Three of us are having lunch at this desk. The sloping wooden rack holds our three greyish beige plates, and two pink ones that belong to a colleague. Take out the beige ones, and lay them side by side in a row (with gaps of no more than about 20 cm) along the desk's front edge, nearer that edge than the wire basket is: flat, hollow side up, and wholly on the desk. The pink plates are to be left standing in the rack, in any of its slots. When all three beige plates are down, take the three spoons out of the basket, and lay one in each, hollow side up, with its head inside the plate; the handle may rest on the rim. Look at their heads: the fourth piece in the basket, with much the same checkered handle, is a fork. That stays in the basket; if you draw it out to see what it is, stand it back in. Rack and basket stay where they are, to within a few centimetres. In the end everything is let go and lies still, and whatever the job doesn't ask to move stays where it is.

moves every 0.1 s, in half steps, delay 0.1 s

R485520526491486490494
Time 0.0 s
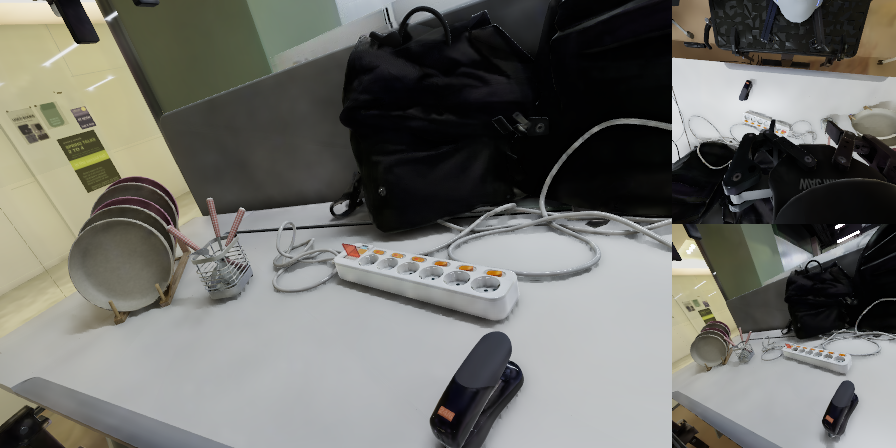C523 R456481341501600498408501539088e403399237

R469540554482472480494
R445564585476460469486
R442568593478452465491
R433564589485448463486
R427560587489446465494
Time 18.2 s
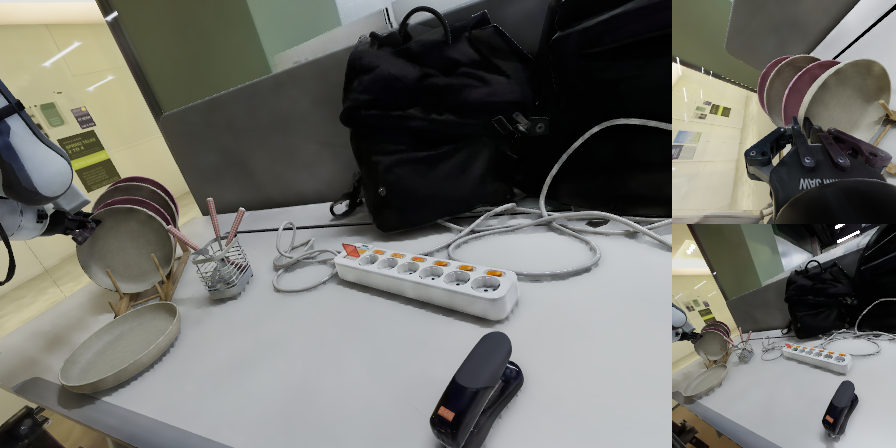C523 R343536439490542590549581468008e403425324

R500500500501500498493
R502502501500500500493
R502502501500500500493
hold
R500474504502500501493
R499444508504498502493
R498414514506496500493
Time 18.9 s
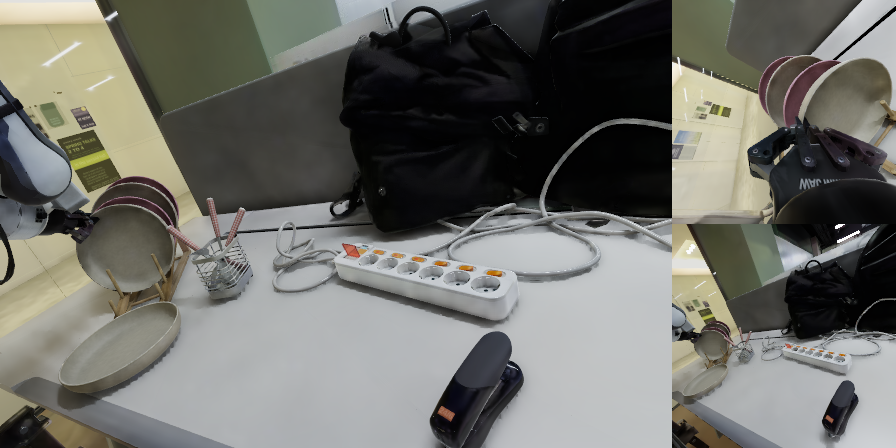C523 R343532440490540591549582469007e403424322

R497410512507496503494
R503416514506498502494
R506414516506498502494
R510420517
R511434515504496502494
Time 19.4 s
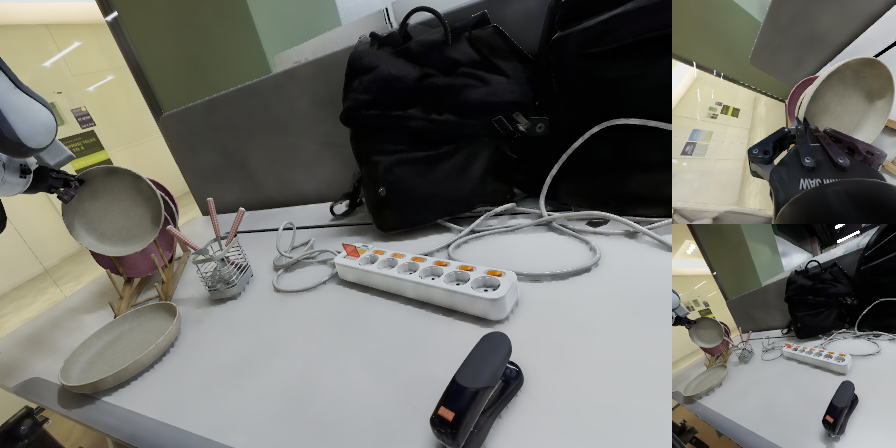C523 R345509444487535593548584475007e405416316

R503472508
R497490503
R493500497
R494496500
R497494501
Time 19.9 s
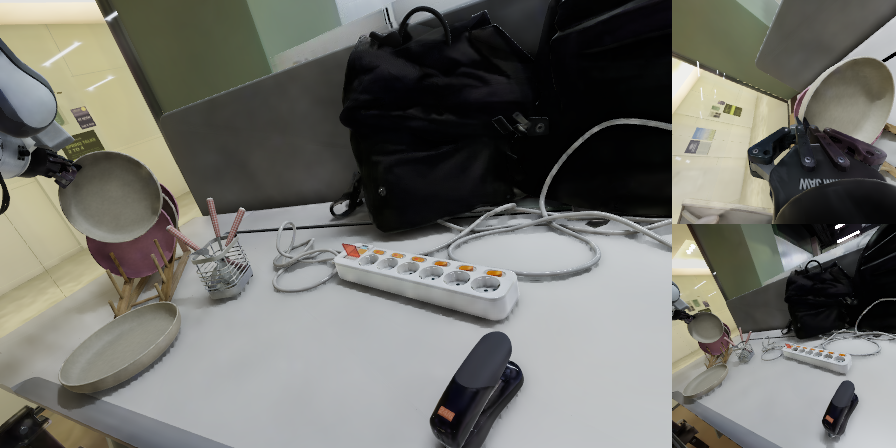C523 R346506445486535593549584476007e407414314

R497494501
R497496501
hold
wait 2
R509514469489514511494
R520528437477528519494
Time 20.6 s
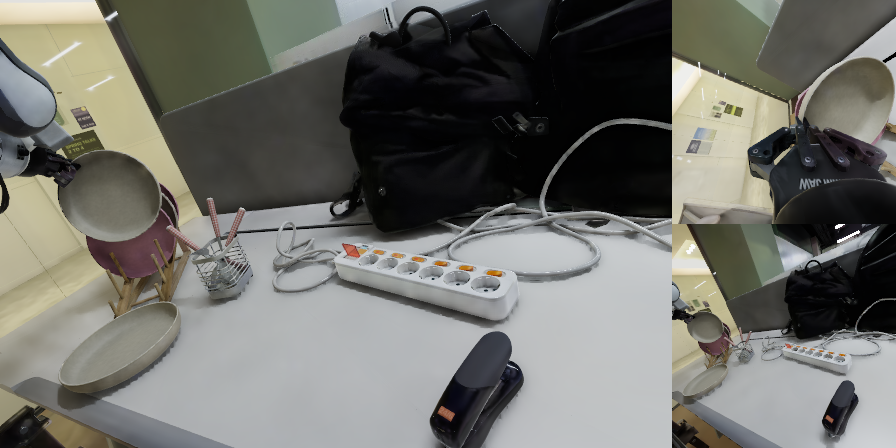C523 R346507444488536592544585472007e407413312

R537542405469538524494
R547542403468542526494
R563552401465546527494
R566554399465548527494
R572552404468546526494
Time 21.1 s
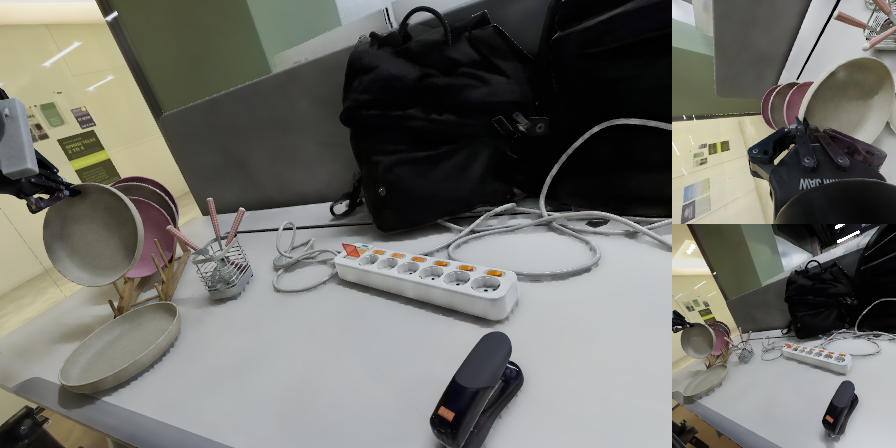C523 R359520419510562578504578437007e407406302

R575554408468544526494
R581556414468544526494
R584554418469542524494
R585552420470542525494
R587552421472542525494
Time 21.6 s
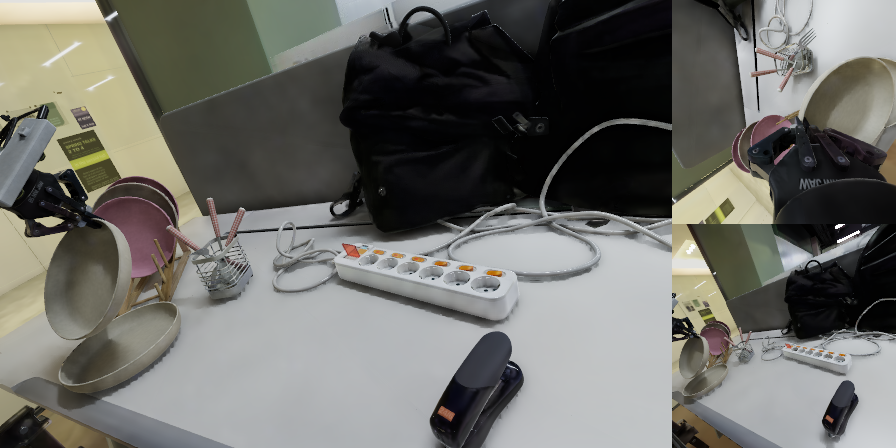C523 R381535396520584551459554427007e411402295

R589552426473540523494
R587552430476540522494
R590552434476540522494
R591552436477538523494
R594554440477538525494
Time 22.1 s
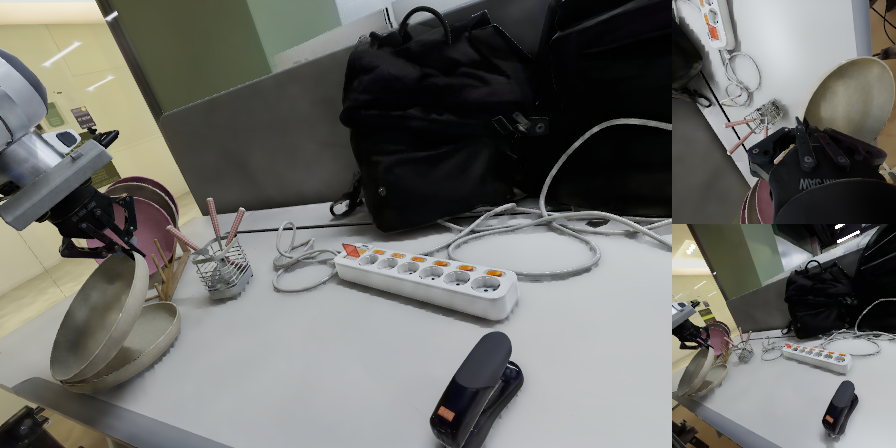C523 R406549377516596522424526441007e419401294

R593556443479538524494
R593556448479538524494
R591554449481538525494
R593556452483540525494
R597556454485540526494
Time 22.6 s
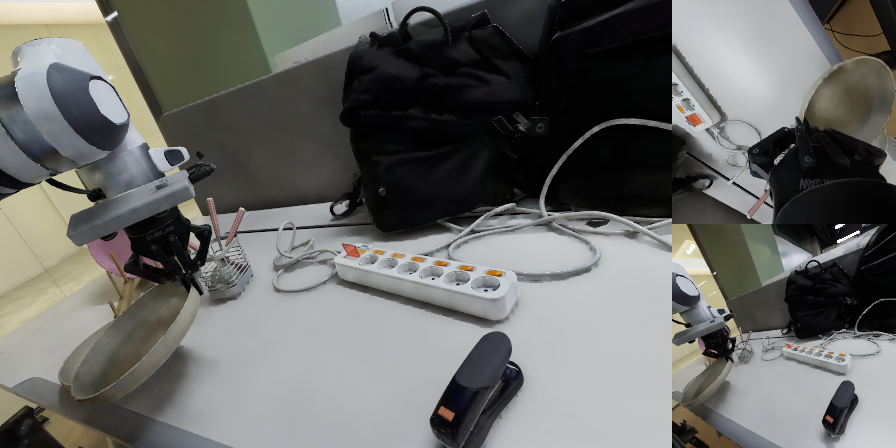C523 R432564362499600501404499472007e435406297

R590558461489540528494
R583560467493542532494
R546558484501530524494
R516556498505518515494
R492544510505508504494
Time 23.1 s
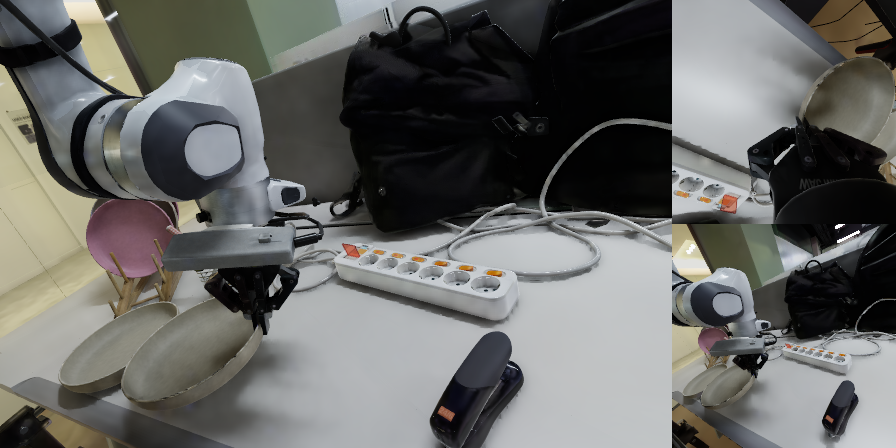C523 R449579354477597500403477503007e457416299

R495538507
R506522502
R504514500
R504504502500500500523
R502504501500500500523
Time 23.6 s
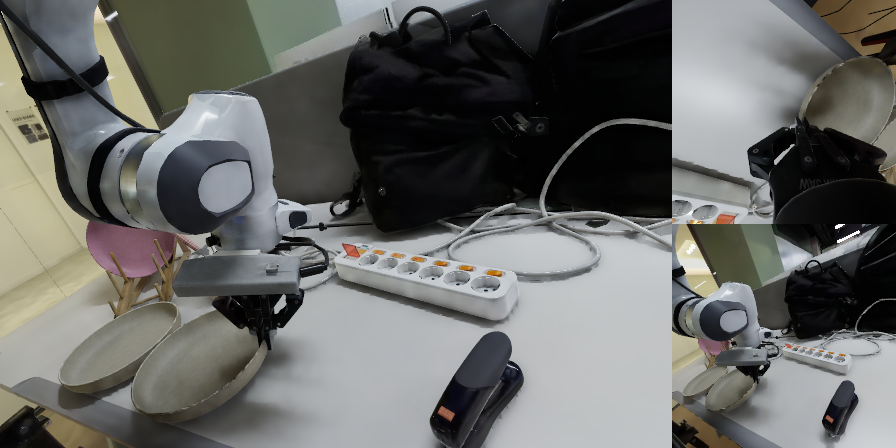C523 R448585354476597501403476503007e461421302

R502504501500500500522
R502504501500500500513
hold
hold
hold
